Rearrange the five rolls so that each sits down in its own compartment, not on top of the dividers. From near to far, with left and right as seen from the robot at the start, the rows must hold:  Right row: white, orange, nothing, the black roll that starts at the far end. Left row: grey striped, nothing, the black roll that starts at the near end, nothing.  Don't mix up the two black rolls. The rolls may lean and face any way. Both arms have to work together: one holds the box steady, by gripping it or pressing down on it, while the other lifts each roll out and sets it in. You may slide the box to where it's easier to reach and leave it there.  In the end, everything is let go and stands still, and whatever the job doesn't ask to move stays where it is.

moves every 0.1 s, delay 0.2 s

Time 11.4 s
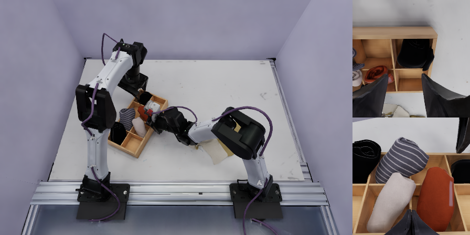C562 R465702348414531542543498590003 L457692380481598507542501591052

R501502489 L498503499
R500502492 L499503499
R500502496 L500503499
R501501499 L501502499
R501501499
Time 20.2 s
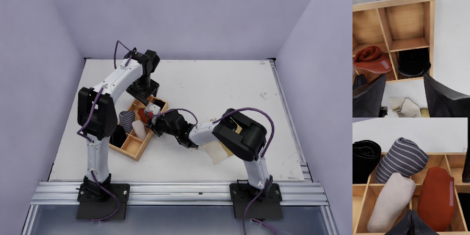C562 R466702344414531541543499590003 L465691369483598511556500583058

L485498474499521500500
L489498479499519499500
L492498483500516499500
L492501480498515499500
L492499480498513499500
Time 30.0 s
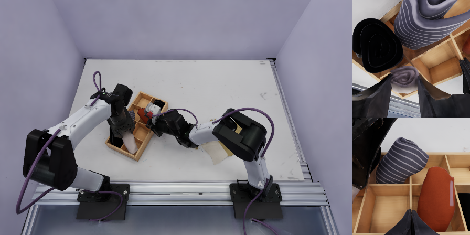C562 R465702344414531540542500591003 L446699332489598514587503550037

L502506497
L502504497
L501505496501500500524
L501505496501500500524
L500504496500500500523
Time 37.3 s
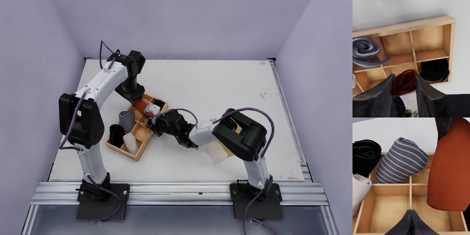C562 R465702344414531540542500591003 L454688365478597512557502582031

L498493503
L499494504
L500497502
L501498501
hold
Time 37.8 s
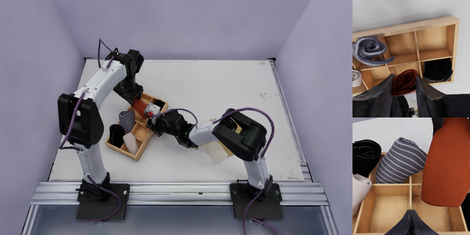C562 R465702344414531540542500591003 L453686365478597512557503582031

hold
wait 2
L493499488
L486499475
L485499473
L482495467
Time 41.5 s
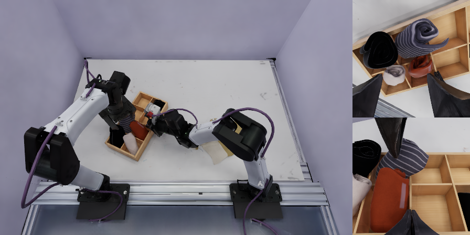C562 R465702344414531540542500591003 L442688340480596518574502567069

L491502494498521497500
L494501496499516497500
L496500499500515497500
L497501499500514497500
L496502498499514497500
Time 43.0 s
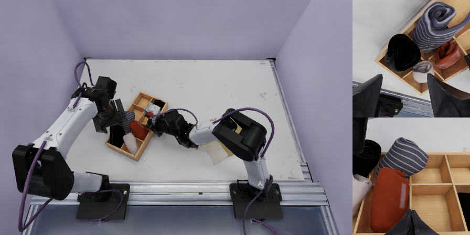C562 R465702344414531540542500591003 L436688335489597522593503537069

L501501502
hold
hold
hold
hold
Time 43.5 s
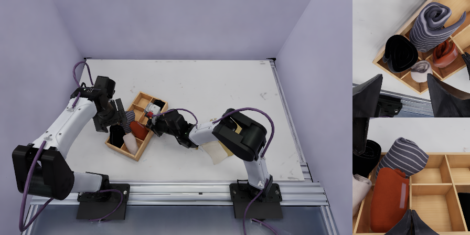C562 R465702344414531540542500591003 L437688336491597522593500536069

L496512502
L493523503
L492534503
L493538502
L497533504
L499528506
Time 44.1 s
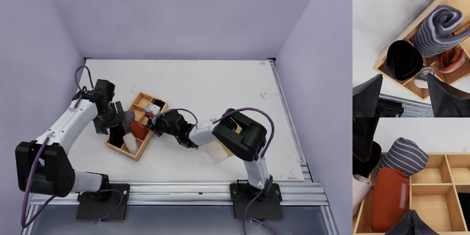C562 R465702344414531540542500591003 L434696335490598520593502537069

L500517507503500500500
L500509506
L500503505
L500502503
L500502504
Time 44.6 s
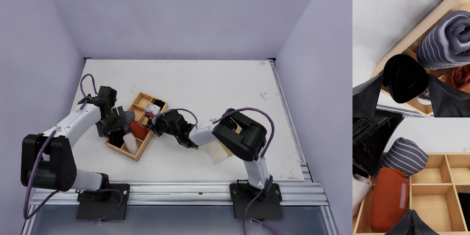C562 R465702344414531540542500591003 L434702335491597520593501536069

L500502504
L500502503
L500502503
L500502503501500500460
L500502503501500500460
L499501501501500500460
L497501498499500501460
L498501498499500501460
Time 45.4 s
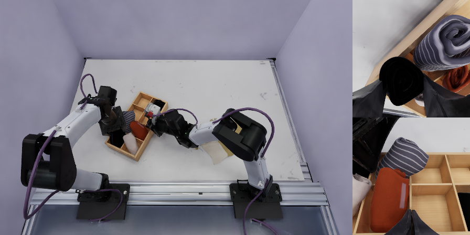C562 R465702344414531540542500591003 L435703337492597523593499536050

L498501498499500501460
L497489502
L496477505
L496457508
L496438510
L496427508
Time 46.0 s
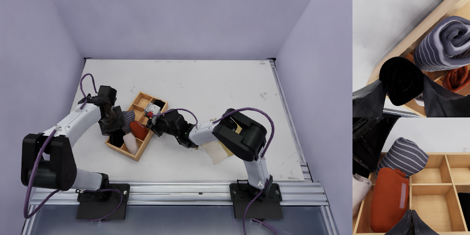C562 R465702344414531540542500591003 L434700338492597522593500537050

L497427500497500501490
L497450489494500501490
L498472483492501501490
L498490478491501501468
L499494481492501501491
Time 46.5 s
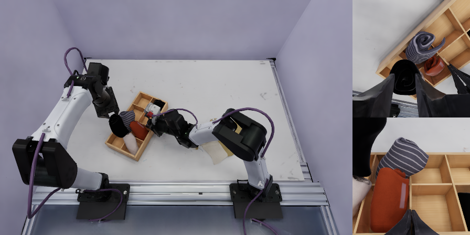C562 R465702344414531540542500591003 L434679346491595529593497537009

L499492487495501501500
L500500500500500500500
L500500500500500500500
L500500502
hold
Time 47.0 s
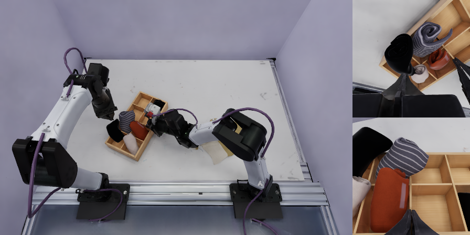C562 R465702344414531540542500591003 L434680343491597524593500537000

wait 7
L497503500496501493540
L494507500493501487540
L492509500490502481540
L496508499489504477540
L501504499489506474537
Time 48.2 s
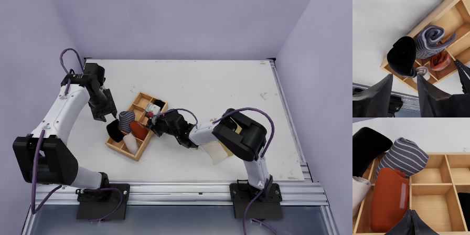C562 R465702344414531540542500591003 L429683343496598519592496540041

L504502498489507473524
L504502496489507472500
L505501495488507471500
L508497494492506477500
L509495495493505479500
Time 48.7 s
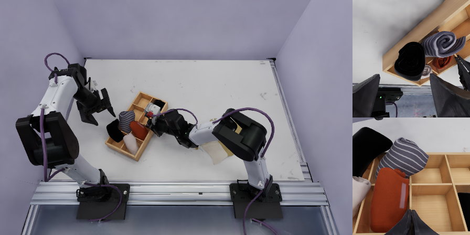C562 R465702344414531540542500591003 L424688345522597504589478540077

L510493494494504480500
L508492495493503480500
L505495496492502480500
L506495495491502480500
L507493495492503479500
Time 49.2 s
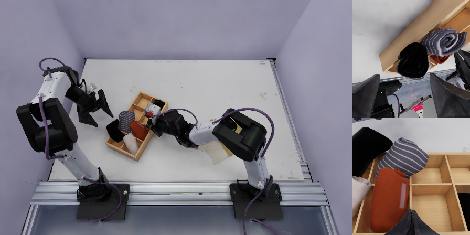C562 R465702344414531540542500591003 L422691345539592496585466540077

L509491495493502482500
L510488494495501486500
L512486494497501489500
L512484495498500491500
L511485497498499492500
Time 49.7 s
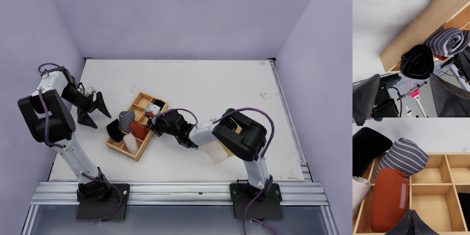C562 R465702344414531540542500591003 L421693344550586489581458541077

L511486497498499493500
L509488497498499494500
L507492497498499496500
L505496497
L502498499
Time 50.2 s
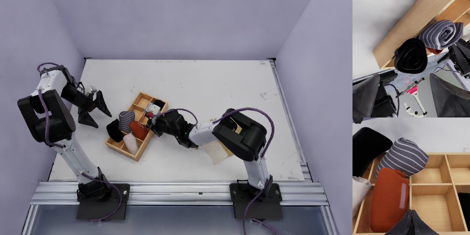C562 R465702344414531540542499591003 L423690344555583488578454541077

hold
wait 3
L507509499
L515518497501501501500
L519525495
L523527495
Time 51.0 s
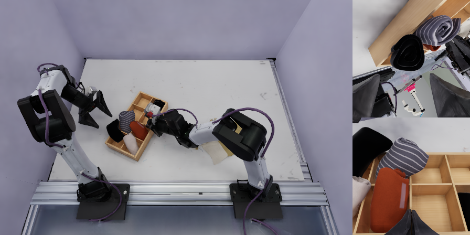C562 R465702344414531540542499591003 L424690343556582488578453542077

L519523500503500501500
L516520502505499502500
L510513503505499502500
L507507503504499502500
L503501504504499501500
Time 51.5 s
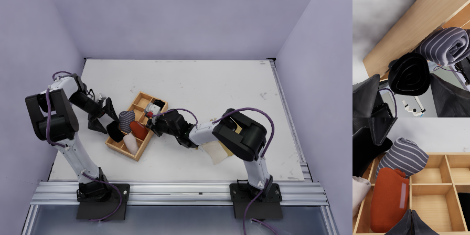C562 R465702344414531540542499591003 L431700341556581484578454542077

L503499502504499501500
L503499501503499501500
L503499500503499501500
L503498500
L502499499
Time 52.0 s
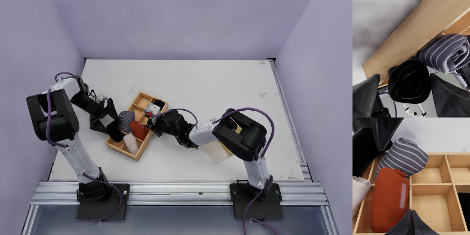C562 R465702344414531540542499591003 L431700342556582487578454541077

L501500500500500500460
L501501499499500500460
L500501499499500500460
L500501499499500500460
L500501499499500500460
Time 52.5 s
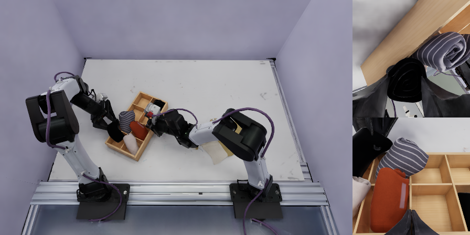C562 R465702344414531540542499591003 L432700342555582488578453541043

L500501499499500500460
L500501499499500500460
L497489501
L495477502
L495469503500498506490
L495465504501495512490
L496466501502492519490
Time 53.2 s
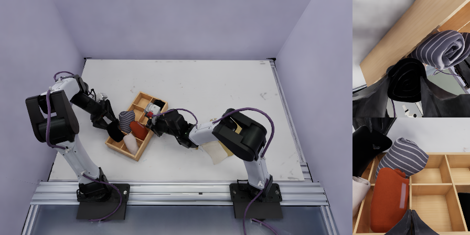C562 R465702344414531540542499591003 L432697342555582488578453541043

L497467500501491523490
L496469502501490526490
L493473503501488527490
L491475504501487528490
L490474503501486529490
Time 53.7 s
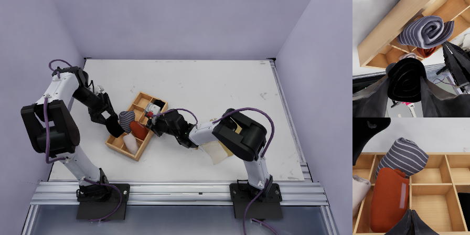C562 R465702344414531540542499591003 L433686343537593494583470546043

L489473504502486529490
L489472504503486530490
L488479504502488523490
L487486503502491516490
L486491503502493510490
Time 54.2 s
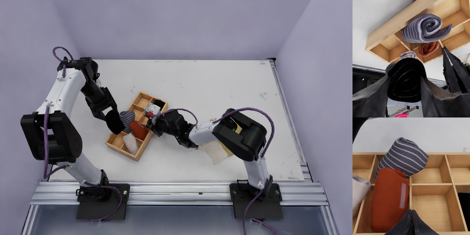C562 R465702344414531540542499591003 L435679343510600498583493555043

L487494503502496508490
L488493504502497506490
L489493504502498506490
L491493504503499505490
L494495504502500503490
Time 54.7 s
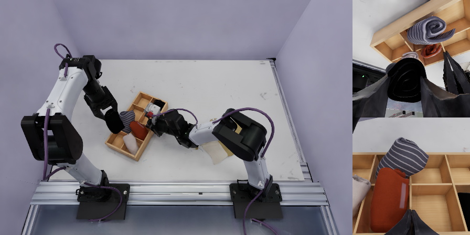C562 R465702344414531540542499591003 L433678343504600498581498559043

L497498502
L499499501
hold
hold
hold
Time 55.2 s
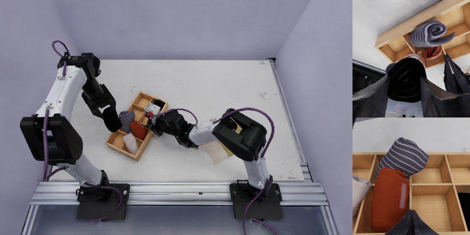C562 R465702344414531540542499591003 L432676344501600499581500559043

L507499512503500505490
L514498523506500511490
L521497535509499517490
L526500542509499520490
L518507536506497517490
L514509536506496519490
L513507537507495521490
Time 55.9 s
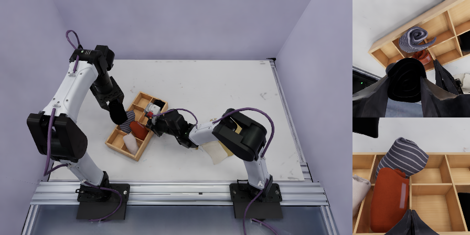C562 R465702344414531540542499591003 L440673354486598510582506557043

L512504533507496519490
L517505534507497520490
L515506533507497521490
L509505529506496519490
L509513524505497519490
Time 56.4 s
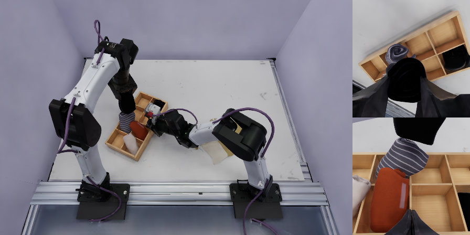C562 R465702344414531540542499591003 L447672366467592519579516560043

L505520517503495520490
L501532511502494520490
L501544508501493520490
L499540502500495515490
L496543500499495513490
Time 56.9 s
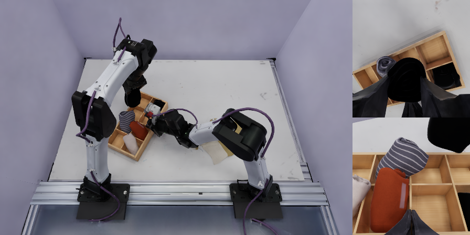C562 R465702344414531540542499591003 L451677373450584522573527563043

L496546499498495511490
L495548498496495509490
L496551496494496507490
L496548494494496505490
L495543493494496503490
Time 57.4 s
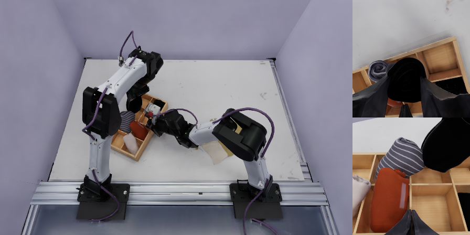C562 R465702344414531540542499591003 L450690371442580516566535567043

L496532495495497503490
L497525496496498502490
L498520496496499502490
L498518496496499502490
L497518495496499502522
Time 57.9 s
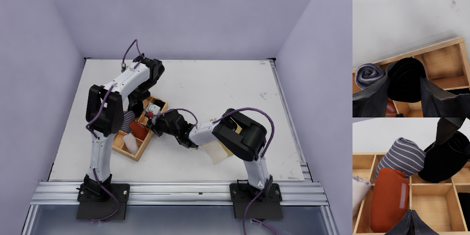C562 R465702344414531540542499591003 L450696371441580514565536567043

L497518495496499502522
L497516495496499502522
L498512496497499502500
L499506499
hold
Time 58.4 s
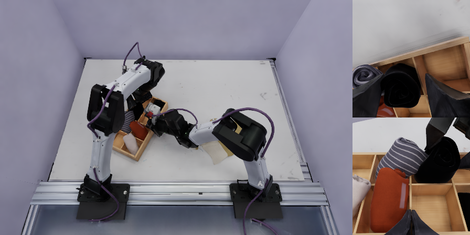C562 R465702344414531540542499591003 L450700370440579511563540566064

hold
L507485499500502499500
L514472497500503498500
L514460495499507495500
L513452493499510492500
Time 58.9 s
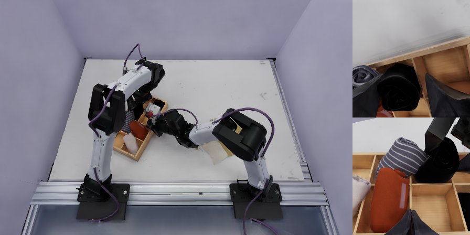C562 R465702344414531540542499591003 L450700370439579510563540566064

L504457486497516488500
L497458483498521484500
L491466481499524482500
L490476485500525480500
L491488490500526480500
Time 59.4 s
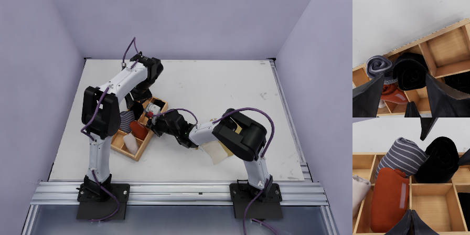C562 R465702344414531540542499591003 L450690364450586513576535555064

L495495493501527479500
L502495499502522484500
L503493500504521484500
L504491502505520485500
L502492498504519486500
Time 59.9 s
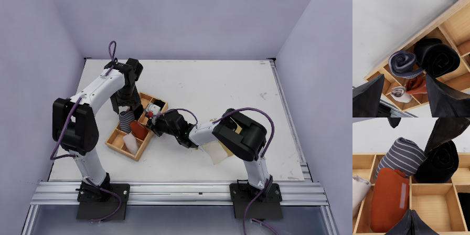C562 R465702344414531540542499591003 L444689358470594517590522537064

L501489501505515489500
L503488504506514490500
L504490502505514490500
L502491500504513490500
L501490500505513490500
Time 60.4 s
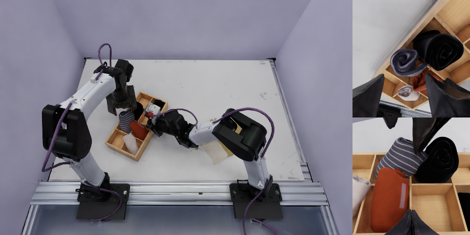C562 R465702344414531541542499591003 L442691355484597518596512524064

L501489500505513490500
L504488503506511492500
L505488505506509494500
L507489506506507495500
L506489506506505496500
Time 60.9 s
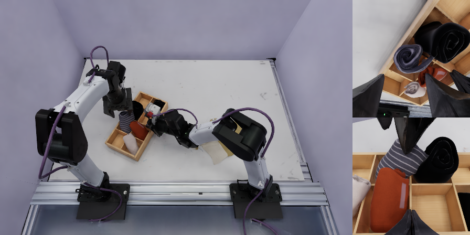C562 R465702344414531541542499591003 L440691353492598518599505516064

L506489506506504497500
L505489506506504497500
L504490506506503497500
L503493504504502498500
L502497502
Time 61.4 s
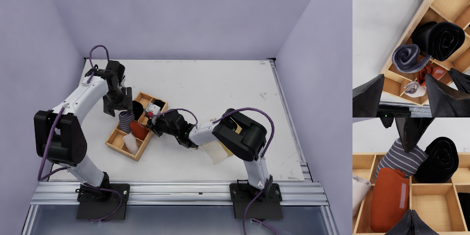C562 R465702344414531541542499591003 L441689354495598521599502512064

hold
L500502500
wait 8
L500513500
L500525499
L500535499
L500539500
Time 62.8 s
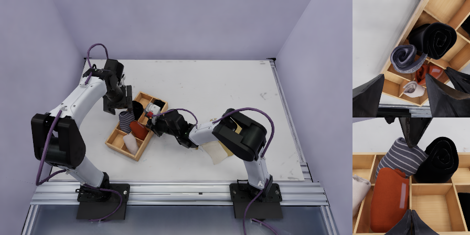C562 R465702344414531541542499591003 L442689354497597524599501511064

L501534504
L501529507503501499500
L501518508504500499500
L501509507503500499500
L500503506
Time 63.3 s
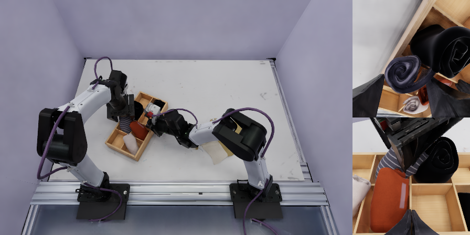C562 R465702344414531541542499591003 L441702352496598521599501511064

L500502504
L500502502
L500502501
L499502501
hold
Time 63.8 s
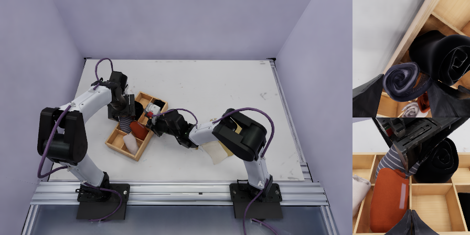C562 R465702344414531541542499591003 L442703354497597523599501511064

L499501500500500500460
L500501500500501501460
L502501499500501500460
L507501499500501498463
L506501499500501498463
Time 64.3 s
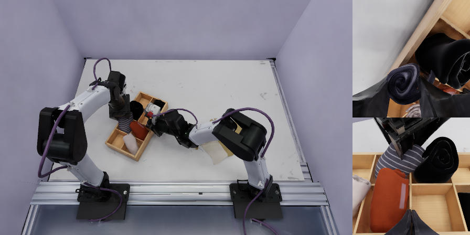C562 R465702344414531541542499591003 L439703354495597523599502512037

L506501499500501499464
L504488503
L502475506
L499456510
L494439513
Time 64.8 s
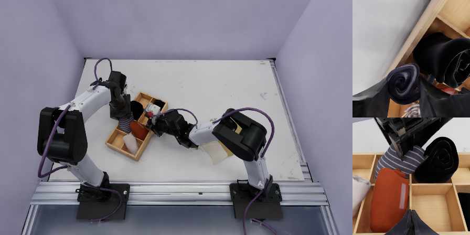C562 R465702344414531541542499591003 L441702354496597523599501511037

L493449508
L490468499
L489488490495499503490
L489492490496499503490
L490491495498499502490
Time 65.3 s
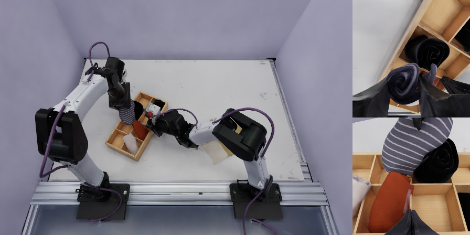C562 R465702344414531541542499591003 L443689359499597525599499510037

L490491498
L491491499
L492491502
L495493503
L497495502
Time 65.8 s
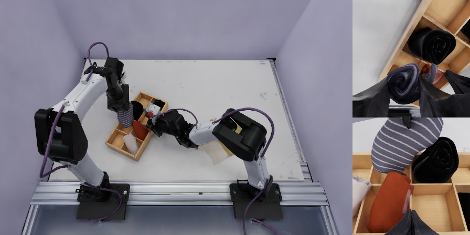C562 R465702344414531541542499591003 L441688357498598522599500511037

L499497502
L499497501
L499498501
L499498501
L499498501
L499498501
L500498501
L500498501
hold
